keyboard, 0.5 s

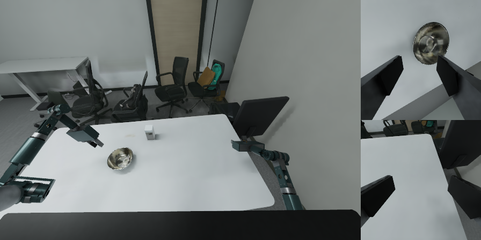R 404 712 500, -2 67 74, 100 2 1, 80. L -525 660 442, 34 94 -6, 93 -34 -15, 51. Base. Camera 852, 0 70 71, 100 0 0

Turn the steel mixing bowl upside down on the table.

R> f35 L> f35 x1
